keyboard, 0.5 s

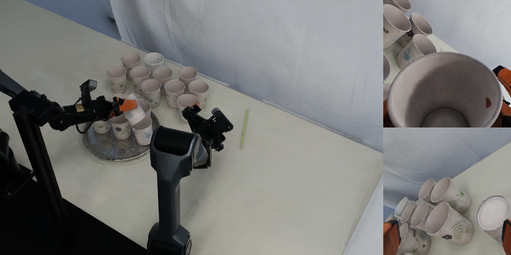R 46 1059 1049, 12 28 95, 63 72 -29, 92. L -191 1029 1066, 84 26 47, 50 -71 -49, 66. Camera 1215, 0 72 69, 100 0 0

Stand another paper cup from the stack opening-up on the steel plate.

R> d4 f30 s2 k8 q3 l17 L> a16 f18 s16 i13 e4 j14 x6
